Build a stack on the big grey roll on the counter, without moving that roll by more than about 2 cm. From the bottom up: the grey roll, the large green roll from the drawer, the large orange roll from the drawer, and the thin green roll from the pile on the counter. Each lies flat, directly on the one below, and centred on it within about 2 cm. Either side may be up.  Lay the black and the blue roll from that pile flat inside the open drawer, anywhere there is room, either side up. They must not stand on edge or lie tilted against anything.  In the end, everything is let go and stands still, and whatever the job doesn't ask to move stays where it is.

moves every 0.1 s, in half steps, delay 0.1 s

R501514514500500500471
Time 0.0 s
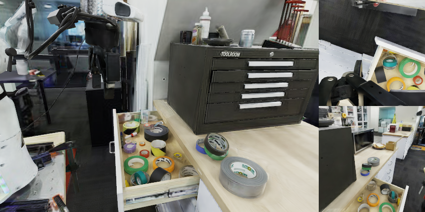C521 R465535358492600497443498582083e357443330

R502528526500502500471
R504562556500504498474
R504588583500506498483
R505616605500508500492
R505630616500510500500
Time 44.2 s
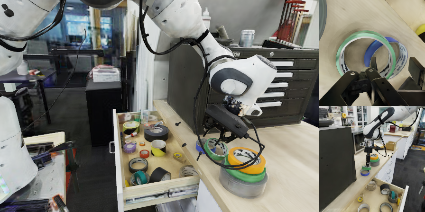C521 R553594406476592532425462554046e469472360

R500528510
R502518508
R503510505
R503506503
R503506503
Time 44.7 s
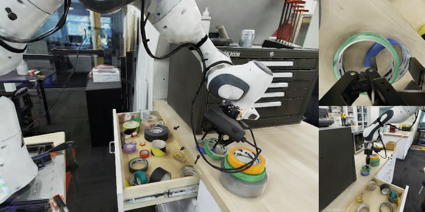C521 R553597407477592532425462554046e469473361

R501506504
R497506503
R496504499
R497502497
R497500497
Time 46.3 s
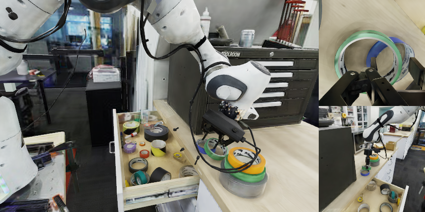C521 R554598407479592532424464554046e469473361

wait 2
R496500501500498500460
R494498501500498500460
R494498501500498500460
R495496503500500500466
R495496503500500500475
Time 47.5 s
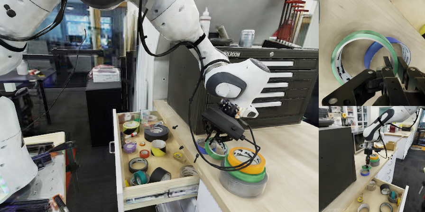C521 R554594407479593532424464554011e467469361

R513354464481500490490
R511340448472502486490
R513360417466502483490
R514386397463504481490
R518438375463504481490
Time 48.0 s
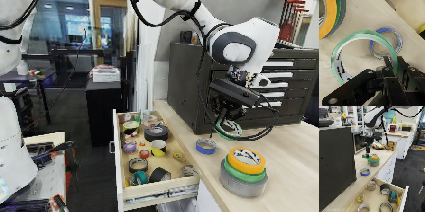C521 R559567397489597520421479558011e459458360

R522480364464504483490
R523528380470504484490
R525558400474502485490
R520568440481502490490
R518568469486500493490
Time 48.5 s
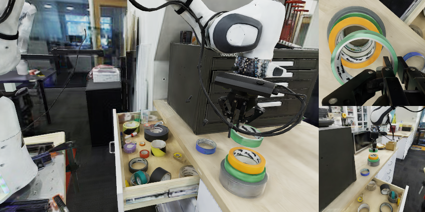C521 R561568374497600504422495562011e454453359

R519548492490500494490
R519530502493500495490
R519516504493500495490
R519508502493500495490
R521506502495500495490
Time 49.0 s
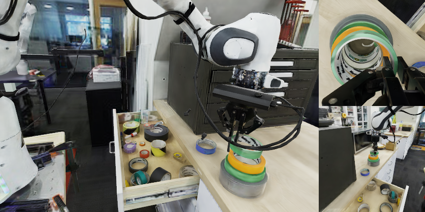C521 R561573373498600502421497562011e456454359

R518508500495500495490
R516508501
R513508501
R511506502
R509502502
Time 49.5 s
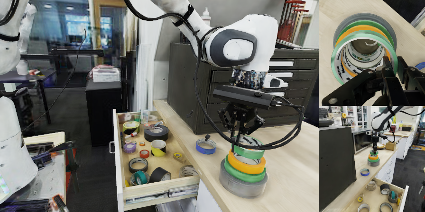C521 R562574373500600500421500562011e456455360

R509500502
R506498501
hold
hold
hold
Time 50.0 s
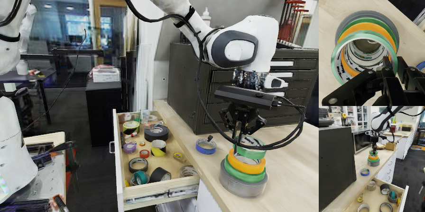C521 R564574373501600500421500562011e457456360

R496500499
R496500499
R496500499
R496500499
R496498499
R496498499
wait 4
R502508502
R505518503
R503526505
R505532505
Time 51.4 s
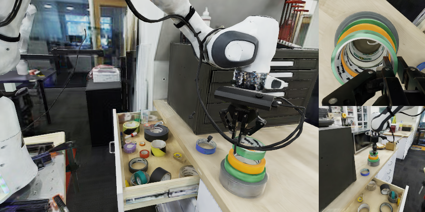C521 R563575373499600500421500562011e457456360

R505534505
R507532505
R511524506
R511516506
R511510506
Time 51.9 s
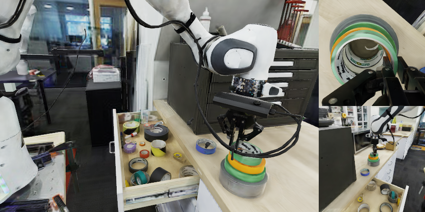C521 R562579373498600500422499562011e458458360

R511508506
R511508506
R511508506
R510508506
R505506505
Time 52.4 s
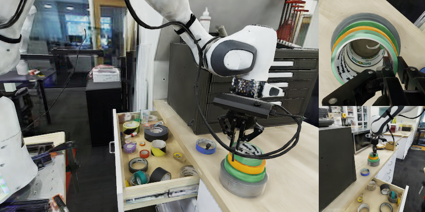C521 R563579373499600500421500562011e459458360

R503504505
R501504504
R499504504
R499504504
R499504504
R499504504
R499504504
R498502502
R498502502
R498502502
R498502502500500502531
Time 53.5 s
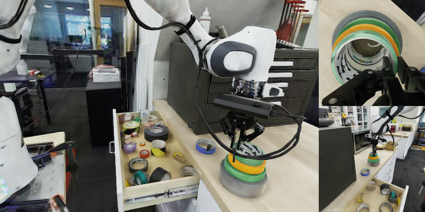C521 R564580373500600500421500562011e459458360

R498502502500500502531
R498502500500500502530
R501494496500502500521
R503466493500502498513
R503444495
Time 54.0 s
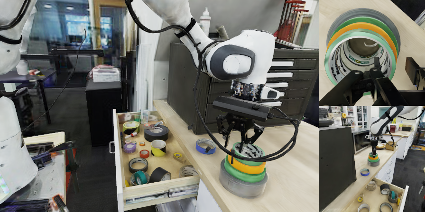C521 R564581375500600500421500561042e459459361

R494426522
R484414547
R476436589
R469464619
R468518636
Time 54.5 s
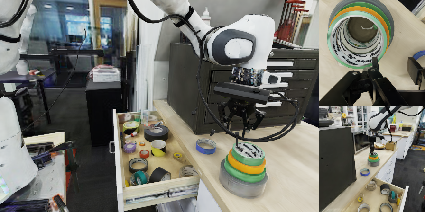C521 R565571386501600502421500562042e458457363

R468562636
R478592605
R492608575
R506596536
R513578512
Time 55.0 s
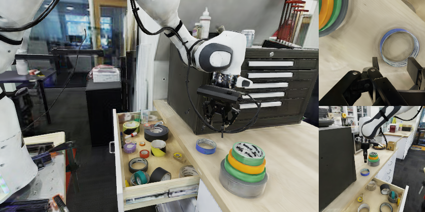C521 R558586408499600502422498562042e459462371

R514544497
R513516493
R511498494
R508490492
R507490492
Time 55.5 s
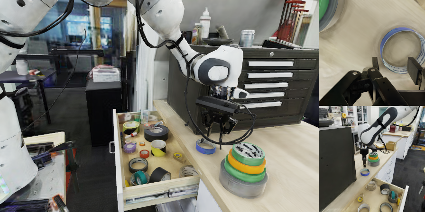C521 R560592409499600502422498562042e463467373

R502494491
R500496492
R499498494
R497498497
R497498497
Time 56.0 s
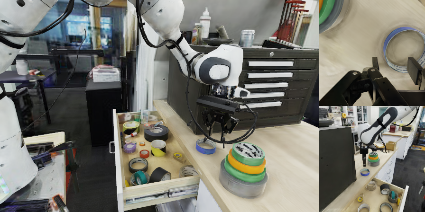C521 R561592408500600500422500562042e463467373

R498498498
R496498499
R496498501
R496498501
R496498501
R496498499
R496500499
R495500497
R496500499
hold
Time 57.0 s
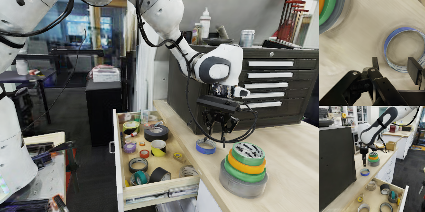C521 R560591407500600500421500562042e462467373

hold
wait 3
R504516499
R506530499
R508548498
R510562500
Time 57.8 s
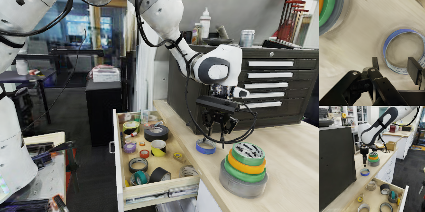C521 R560593407500600500421500562042e463467373

R510566500
R511562502
R511554502
R511548502
R513534503
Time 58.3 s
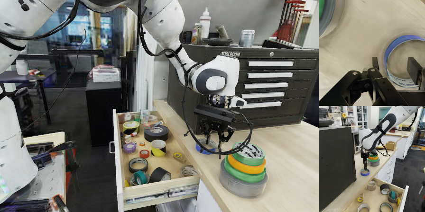C521 R559602407500600500422500562042e465471374

R515524503
R515516505
R515512505
R515512505
R515512505
R515512505
